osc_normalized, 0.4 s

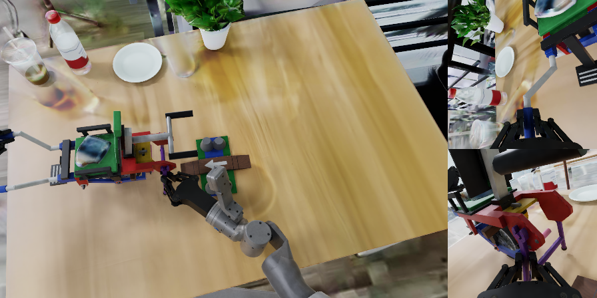R 406 191 90, 51 86 -1, 83 -49 -28, 10. L 434 539 187, 67 -56 -48, -67 -20 -71, 13. Camera 123 25 878, 43 4 -90, 10 -100 0

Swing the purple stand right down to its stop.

[-0.006, 0.009, 0.006, 0.000, 0.001, 0.009, 0.26, 0.000, -0.014, 0.002, -0.003, 0.000, -0.004, 1.00]
